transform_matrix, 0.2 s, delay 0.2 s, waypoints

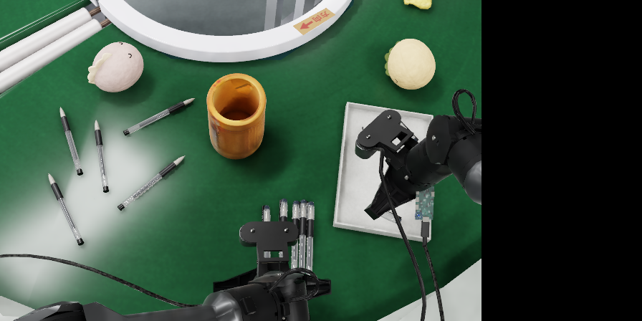R 358 -257 65, 15 11 -98, -69 72 -2, 25. L 223 -63 17, 36 1 -93, -2 100 0, 5. Camera 7 -9 850, 45 -1 -89, 0 -100 2
right matrix: -0.708 -0.691 0.146 0.358 -0.683 0.722 0.107 -0.257 -0.179 -0.024 -0.984 0.065; gripper: 0.025
left matrix: -0.934 -0.021 0.358 0.223 -0.019 1.000 0.009 -0.063 -0.358 0.001 -0.934 0.017; gripper: 0.005

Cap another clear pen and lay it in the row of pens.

right matrix: -0.705 -0.694 0.147 0.357 -0.686 0.720 0.109 -0.257 -0.181 -0.024 -0.983 0.066; gripper: 0.026
left matrix: -0.918 -0.043 0.393 0.235 -0.013 0.997 0.078 -0.055 -0.395 0.066 -0.916 0.025; gripper: 0.000
